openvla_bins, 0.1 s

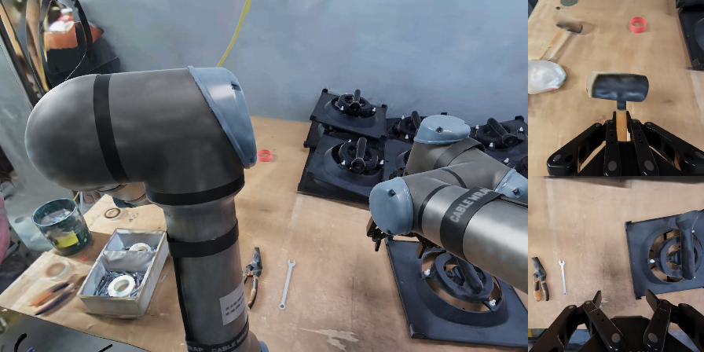R 300 172 705, 0 81 59, 97 14 -19, 87. L -153 58 1011, 8 49 87, 98 11 -15, 21. Camera 729, 0 -80 -60

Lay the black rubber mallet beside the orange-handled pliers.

128 128 128 128 128 128 255 134 143 116 128 128 128 0
